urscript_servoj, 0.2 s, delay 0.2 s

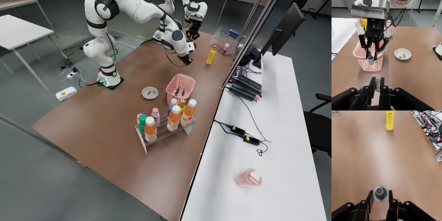R joints -5 17 29 -115 38 145 -86, 591 -184 249, 11 57 -82, 98 -18 1, 32. L joints -26 16 -14 -107 -69 142 99, 531 -7 346, 6 -83 -56, -100 -8 1, 13. Camera 844 -1156 876, -22 55 -81, 88 46 7
servoj([-0.0882, 0.3041, 0.5124, -1.9999, 0.6671, 2.5309, -1.4979]) # right
rq_move(162) # right
servoj([-0.4591, 0.2811, -0.2457, -1.8596, -1.2016, 2.4736, 1.7334]) # left
rq_move(216) # left

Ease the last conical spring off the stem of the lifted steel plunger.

servoj([-0.1895, 0.2644, 0.4053, -2.0326, 0.7160, 2.5815, -1.4351]) # right
rq_move(254) # right
servoj([-0.4596, 0.2811, -0.2457, -1.8596, -1.2016, 2.4745, 1.7334]) # left
rq_move(254) # left
